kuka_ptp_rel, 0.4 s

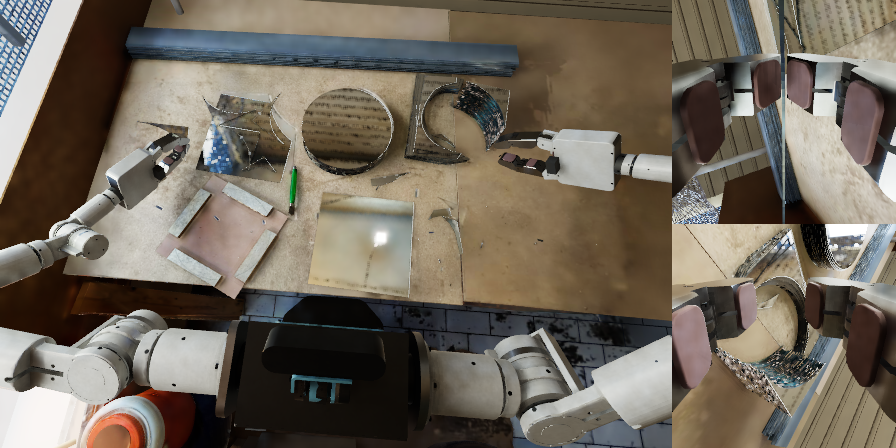R joints 50 53 -76 -63 12 -61 11, 623 -458 198, 44 63 -64, 40 50 77, 51. L joints 150 -7 -104 -110 -93 -24 111, 645 532 86, 86 -36 -35, -26 27 -93, 15. Camera 68 -9 1088, 31 2 -95, 8 -100 1

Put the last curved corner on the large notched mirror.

R: GRIP(50.3)
L: PTP_REL {A1 -0.05, A2 -8.60, A3 -3.70, A4 0.51, A5 -16.84, A6 6.12, A7 6.03}
L: GRIP(15.5)
